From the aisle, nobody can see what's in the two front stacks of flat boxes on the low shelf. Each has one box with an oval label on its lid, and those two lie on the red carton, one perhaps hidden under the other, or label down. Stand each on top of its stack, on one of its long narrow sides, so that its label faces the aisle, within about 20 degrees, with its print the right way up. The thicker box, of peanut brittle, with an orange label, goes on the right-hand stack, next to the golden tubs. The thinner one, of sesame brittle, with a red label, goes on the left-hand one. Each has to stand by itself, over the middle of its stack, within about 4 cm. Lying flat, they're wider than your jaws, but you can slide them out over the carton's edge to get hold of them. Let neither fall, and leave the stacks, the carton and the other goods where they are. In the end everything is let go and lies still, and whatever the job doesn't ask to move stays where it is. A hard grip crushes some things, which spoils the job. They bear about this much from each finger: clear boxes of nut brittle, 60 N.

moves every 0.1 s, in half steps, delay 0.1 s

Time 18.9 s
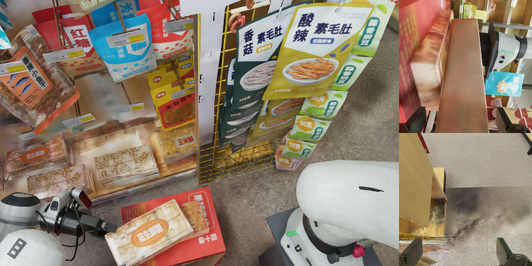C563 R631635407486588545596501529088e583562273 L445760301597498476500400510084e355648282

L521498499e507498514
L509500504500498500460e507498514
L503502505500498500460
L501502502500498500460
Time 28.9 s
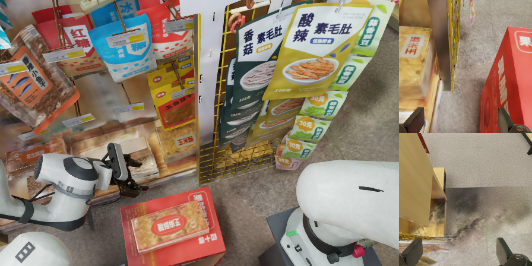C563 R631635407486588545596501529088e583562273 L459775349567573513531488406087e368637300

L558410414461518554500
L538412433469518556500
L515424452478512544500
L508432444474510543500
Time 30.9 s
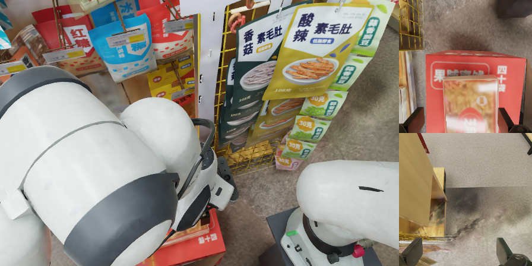C563 R631635407486588545596501529088e583562273 L499747320500600499529499404087e472580284

L484486498
L491486496
L497486495
L501488496
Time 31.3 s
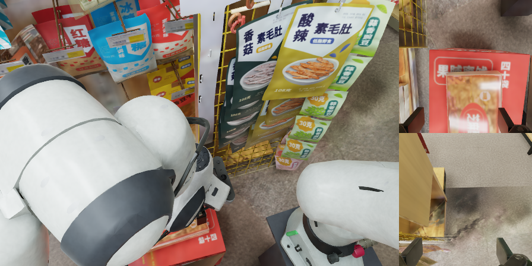C563 R631635407486588545596501529088e583562273 L497747320499600500529500404087e471579284

L502494499
hold
hold
L502504499
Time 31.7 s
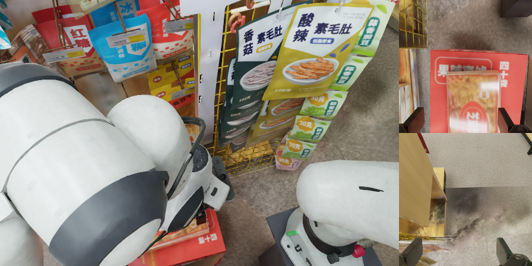C563 R631635407486588545596501529088e583562273 L497745320500600501529501404087e469578283

L502504499
L502504499
L502504499
L502504499
L502504499
L502504499
L502504499
L517536496498500501495
L534566496498502501495
L564608500502498501472
L591640507507492498477
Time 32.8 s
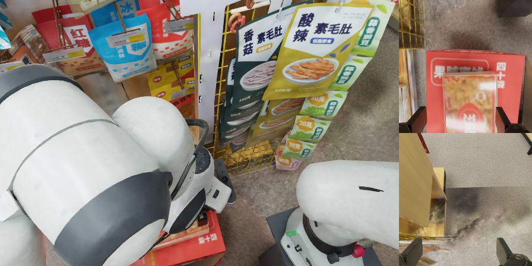C563 R631635407486588545596501529088e583562273 L498747318500600500529500404082e472580284

L580658510504494499469
L558666507499498502484
L521638507499500502491
L495604511
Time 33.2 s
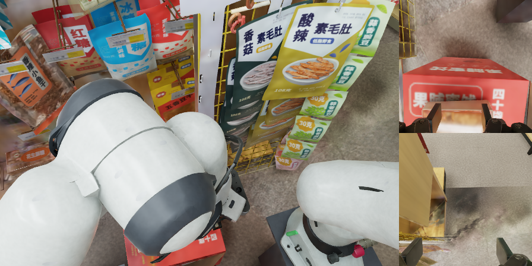C563 R631635407486588545596501529088e583562273 L508763316500600499530499405052e482593290

L464560505
L443530496
L421512488
L400504478
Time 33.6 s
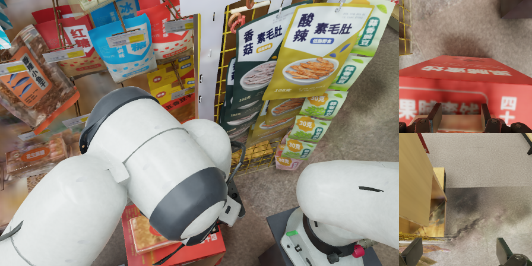C563 R631635407486588545596501529088e583562273 L506775316500600499531499405051e486605295

L390502471
L389502467
L407502470
L424502474502506501500
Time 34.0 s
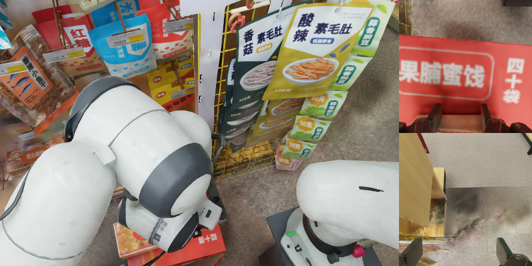C563 R631635407486588545596501529088e583562273 L492775313500600499533499405051e481605302

L439504480502506501500
L447504482502506501500
L460504486502506501500
L468506490500506500500
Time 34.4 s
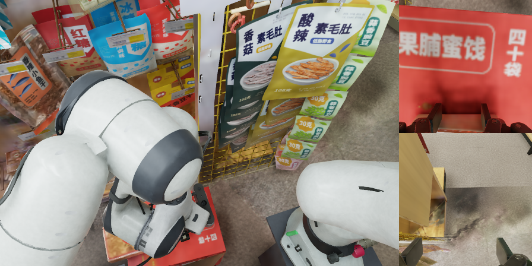C563 R631635407486588545596501529088e583562273 L485775311500600500533500405051e477606305

L488490497500506500500
L505474503e502470478
L513448512494492500500e473436478
L516422525486476498500
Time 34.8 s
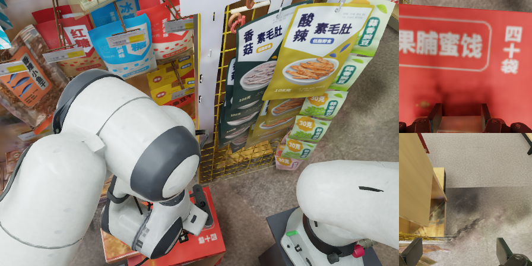C563 R631635407486588545596501529088e583562273 L485775310501600499532498405051e475604306

L501396529473460499507
L488378532464448497507
L441376520453440496514
L404380502448438495508e300394491
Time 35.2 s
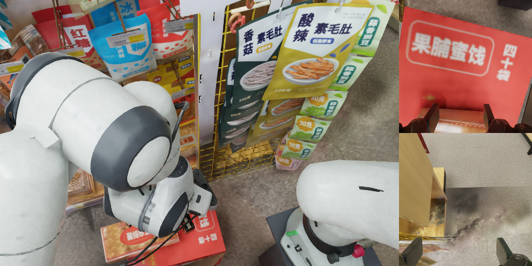C563 R631635407486588545596501529088e583562273 L486764313503599485549485414057e464592305

L366402474449438489514e295420492
L343424453452440485507
L333452436460444479512
L337472429468448473506
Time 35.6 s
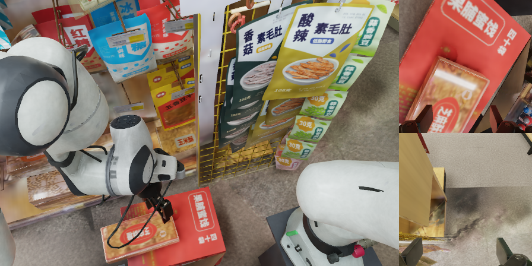C563 R631635407486588545596501529088e583562273 L471751313513592464570465437071e438581305

L351492428478444465511
L363506431484442459506
L379524440494438453510
L394542448500436446505
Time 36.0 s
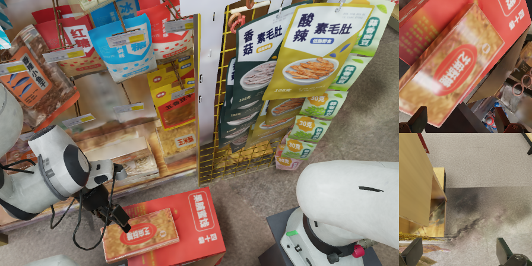C563 R631635407486588545596501529088e583562273 L445748302537582457578447466082e412580301

L418558458505436441505
L437570473510436438500
L456580493513438435500
L468586504515440434500
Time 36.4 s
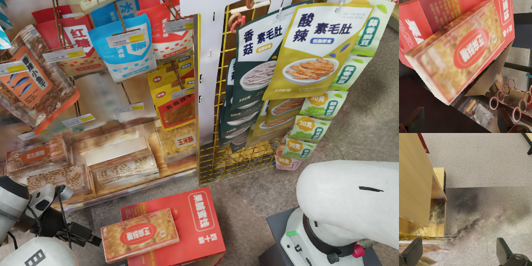C563 R631635407486588545596501529088e583562273 L426752291572565476566425493087e380591291

L480590513516442432500
L487592517518444430500
L499594520518448430500
L507594522518450430500
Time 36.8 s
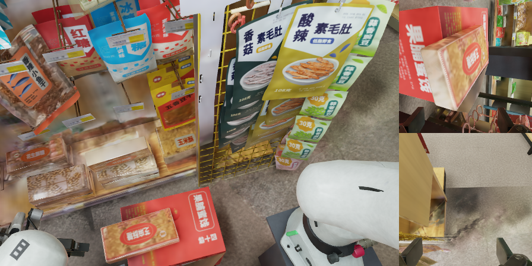C563 R631635407486588545596501529088e583562273 L422759289593537502537407504087e358614278

L518586525516458438500
L526580527516464446500
L523562524513476466500
L513544522511486482500
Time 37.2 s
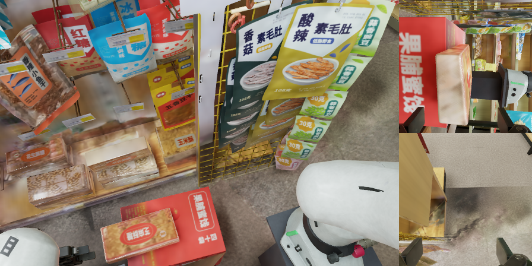C563 R631635407486588545596501529088e583562273 L424768291597506523505400504087e349642267

L504526517510492494500
L496510515508496500500
L495504513508496502500
L497504512508496502500
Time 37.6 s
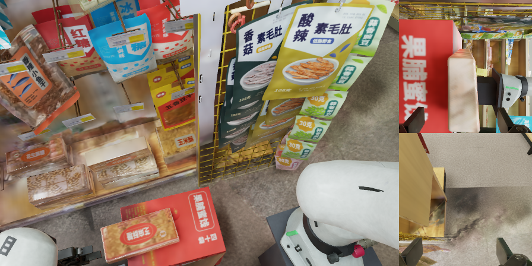C563 R631635407486588545596501529088e583562273 L425772292597500526499400503087e350652265

L501504511506496502500
L502504509
L503504505
L504504501
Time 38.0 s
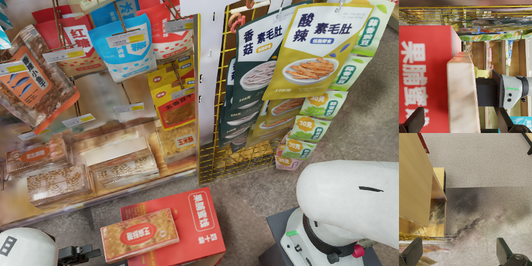C563 R631635407486588545596501529088e583562273 L425772293596500527500400500087e350652265

L503504497
L501504496
L501502496
hold
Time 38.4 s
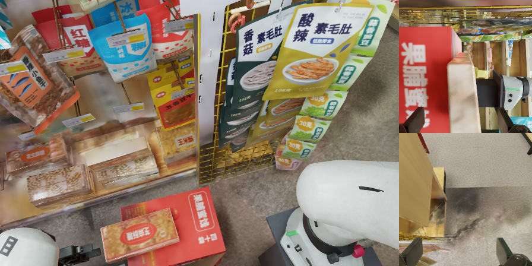C563 R631635407486588545596501529088e583562273 L425772293596500527500400500087e350652266

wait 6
L521500507
L542500515
L560500522
L576500524
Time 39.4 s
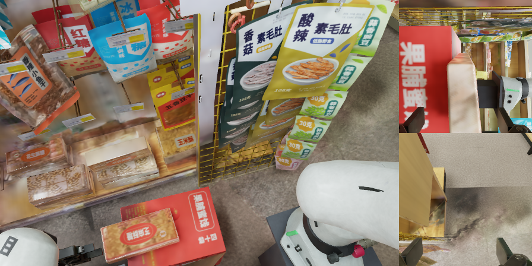C563 R631635407486588545596501529088e583562273 L426773293596499528499400500087e350653266

L582500525
L583498524499504504500
L558496515498504506460
L535496507498502506460
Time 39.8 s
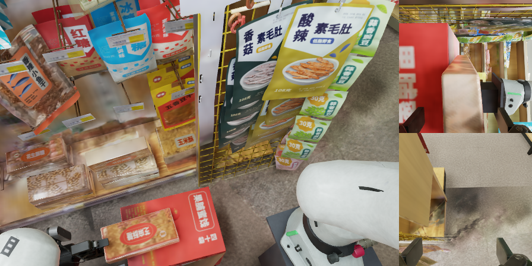C563 R631635407486588545596501529088e583562273 L437773298596497528497400499087e351655269

L516496502498502506460
L506496500498500506460
L504496501498500506460
L504498501498500506460
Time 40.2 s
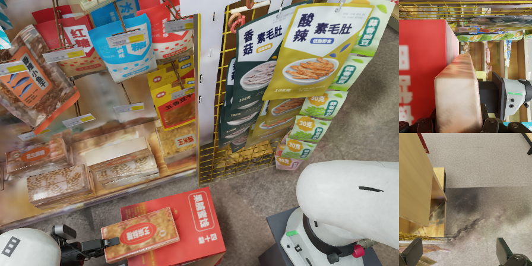C563 R631635407486588545596501529088e583562273 L440773298596497527497400500044e352656270

L504498501498500506460
L504498501498500506460
L504496501498500506460
L504498501
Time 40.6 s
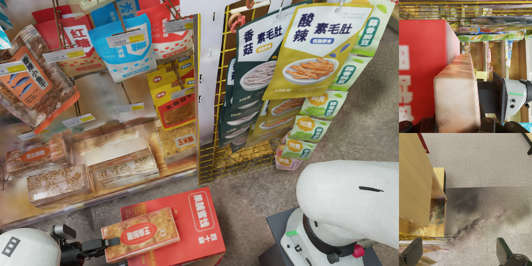C563 R631635407486588545596501529088e583562273 L440773298596499527499400500041e351655270

L504498501
L502498501
hold
hold
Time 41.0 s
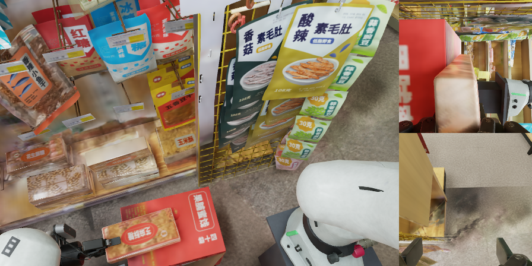C563 R631635407486588545596501529088e583562273 L441773298596500527500400501041e351654270

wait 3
L500476500499500498490
L500454500495500497490
L498432501475502493490
L493410502456502486490
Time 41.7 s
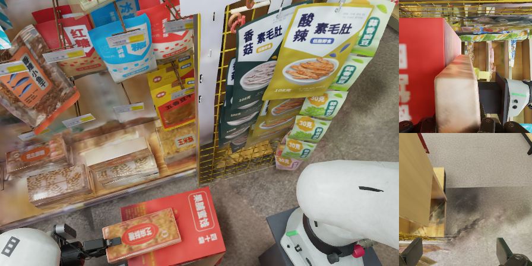C563 R631635407486588545596501529088e583562273 L441772298596501527500400502040e351652270

L489402503438504484490
L487404503426506481490
L489408503421506477490
L491414502417506476490
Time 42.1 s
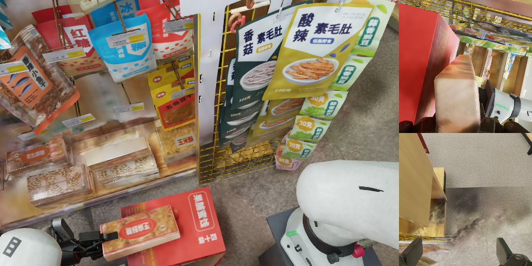C563 R631635407486588545596501529088e583562273 L441762299596503528494405530040e351642273

L493418502418506475490
L492420506418504475490
L496436524419502471490
L498452541419502469490
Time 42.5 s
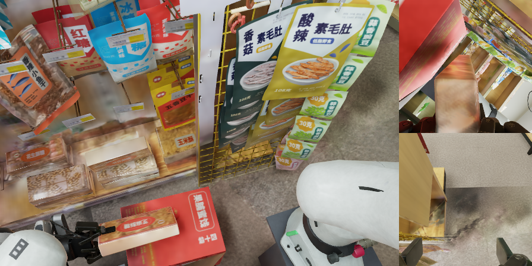C563 R631635407486588545596501529088e583562273 L441755300597504526487423562040e354633280

L497480545419504469490
L495502544421506469490
L488520538423508470490
L483532535423506470490
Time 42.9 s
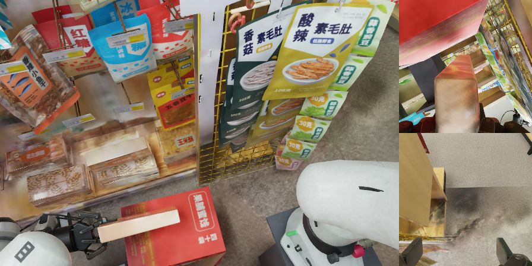C563 R631635407486588545596501529088e583562273 L442752305597503523480461590040e358630288

L485540527433504470490
L488544522443502473490
L490532516462502478490
L491518512478500482490
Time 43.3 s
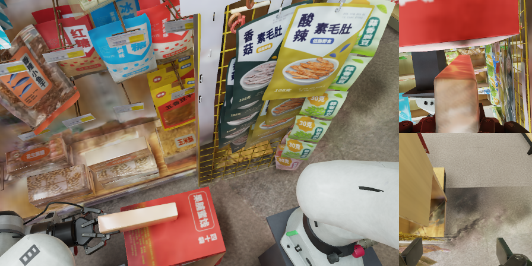C563 R631635407486588545596501529088e583562273 L441756308598503521479491597040e361635294

L491504512488500484490
L489496512493500488490
L489492512495500488490
L488492513495500488490
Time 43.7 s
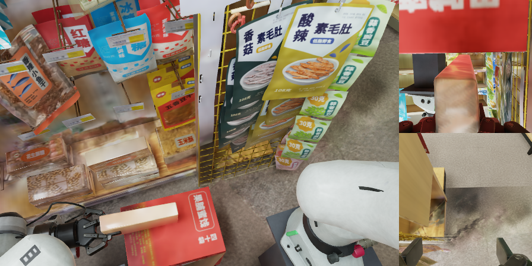C563 R631635407486588545596501529088e583562273 L441760308598501521479499598040e361639295

L491492510497502489490
L498494508498502491490
L503496503500502494490
L506498500
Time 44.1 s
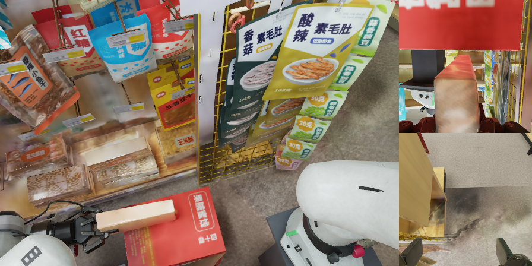C563 R631635407486588545596501529088e583562273 L439759310598498521479502598040e362640296

L502496499
hold
L496496501
L496496501
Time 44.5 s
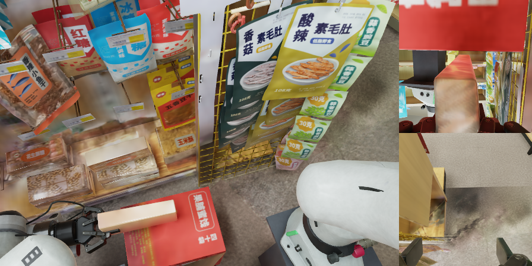C563 R631635407486588545596501529088e583562273 L440759310598497520480502598040e363642296

L498496501
L498496501
L498496501
L498496501
L498506501
L498518501
L499524502
L500528500
L502530499
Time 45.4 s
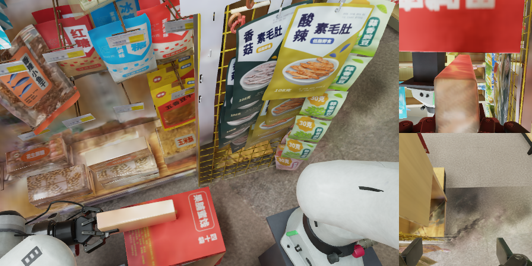C563 R631635407486588545596501529088e583562273 L439760310598497520480502598040e362642296

L505532497
L505526497
L505520497
L505516497500500500540
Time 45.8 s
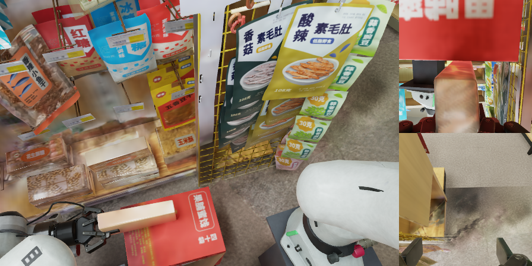C563 R631635407486588545596501529088e583562273 L439762310598497520480502598040e362644296

L505512497500500500540
L503510497500500500540
L503510497500500500540
L502510499500500500528
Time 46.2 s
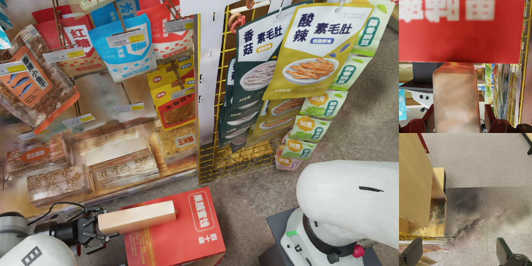C563 R631635407486588545596501529088e583562273 L439763310598497520480502598065e362645296

L501510498500500500516
L500508500
L500506500
hold
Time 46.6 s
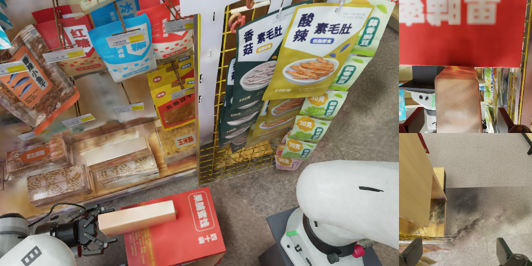C563 R631635407486588545596501529088e583562273 L440764310598496521479502598087e362646296

hold
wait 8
L469498494498500506500
L434496491495498511500
L395490498482496530500
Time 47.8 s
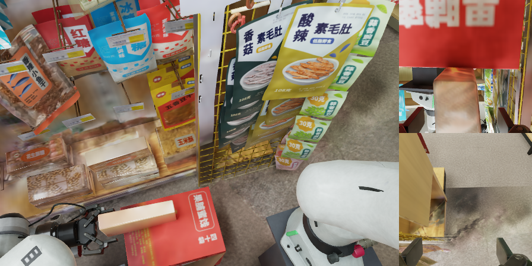C563 R631635407486588545596501529088e583562273 L439764310598497521479502598087e362646295

L367478503471496548500
L371462512461498562500
L393442522455500571500
L431430526450504572500
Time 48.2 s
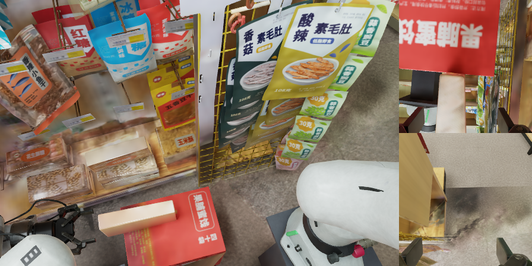C563 R631635407486588545596501529088e583562273 L420767311596520521476511597087e363633295

L464428526448510573500
L494432521450518574500
L510438519452522572500
L534440513457526571500
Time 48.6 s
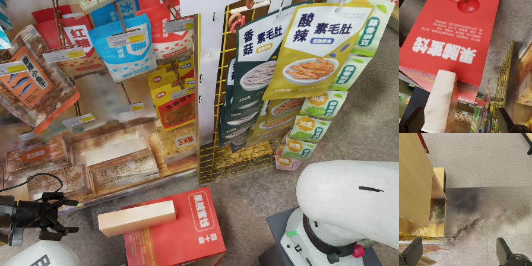C563 R631635407486588545596501529088e583562273 L411761316583556505476527593087e379606303

L551442509461528570500
L583444499469532572500
L603446492475538574500
L632450485487538575500
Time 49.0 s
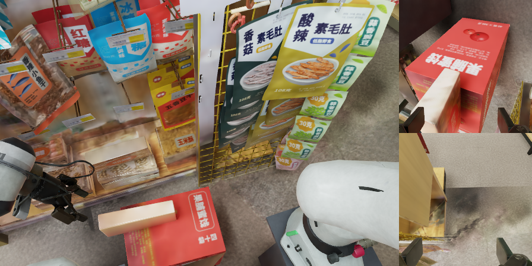C563 R631635407486588545596501529088e583562273 L419756320556580480478538590087e406590308

L651454483497538576500
L656458479505534578500
L653462478511532577500
L635466481517528579500
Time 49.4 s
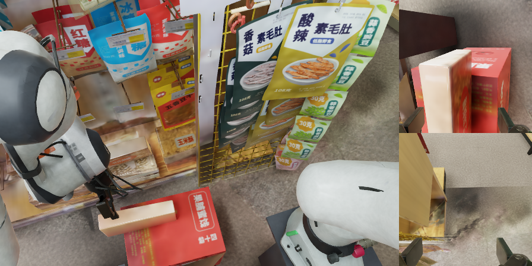C563 R631635407486588545596501529088e583562273 L439752319521592468481536591087e435582306

L613472488517522577500e713494365
L578476495517516562500e665502382
L576478501520514567500e664522369
L579484506518512575500
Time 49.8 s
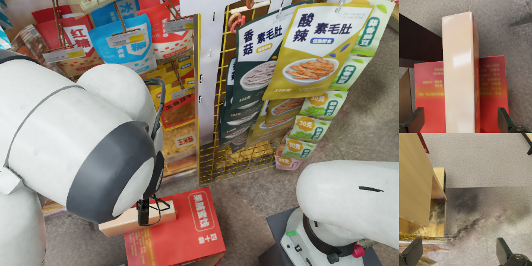C563 R631635407486588545596501529088e583562273 L459749316481595474482523596087e466580290

L570494516517508577500
L559504528517506577500
L532514537514504564500
L510518540511502552500
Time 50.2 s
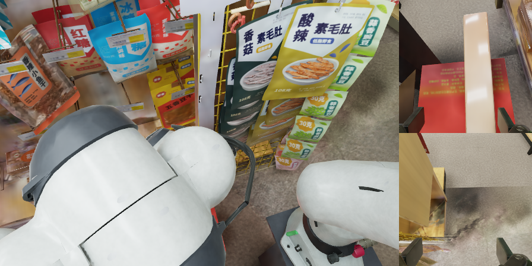C563 R631635407486588545596501529088e583562273 L472746312448583481480510597087e485586273

L494514540507500535500
L489504534505500520500
L493494527503500511500
L497486518502500507500
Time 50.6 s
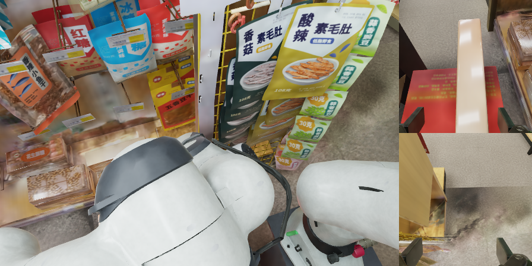C563 R631635407486588545596501529088e583562273 L472750315435575484480504598087e495597270

L503482511
L504484509
L504486507
L503490503
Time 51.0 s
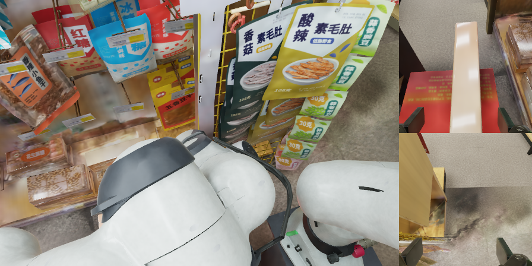C563 R631635407486588545596501529088e583562273 L472749317434573484479503598087e495598270

L502494501
hold
hold
hold
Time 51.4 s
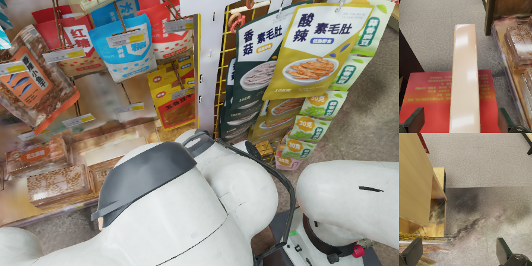C563 R631635407486588545596501529088e583562273 L472748317433573485480502598087e496598269

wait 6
L483514495
L467526493
L451538491499498502500
L444546494
L444552492
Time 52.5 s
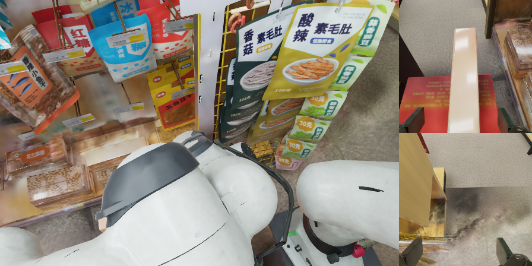C563 R631635407486588545596501529088e583562273 L468750317431571484479501598087e497599269

L449554491499498498500e518538511
L468542490e513528505
L486530490498498493500
L502520492498500491460
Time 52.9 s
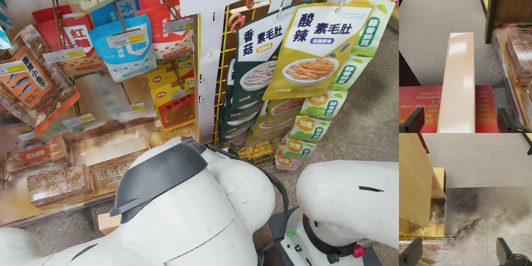C563 R631635407486588545596501529088e583562273 L460754316430569484478500598087e499603271

L508514492498500491460
L510512492496500491460
L510512492496500491460
L506510491498500493460
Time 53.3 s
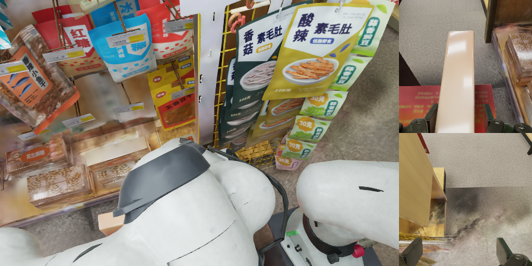C563 R631635407486588545596501529088e583562273 L459756316430570484478500598051e499604271

L502508494499500496460
L500506494499500496460
L500504494501500498460
L500504494501500498460
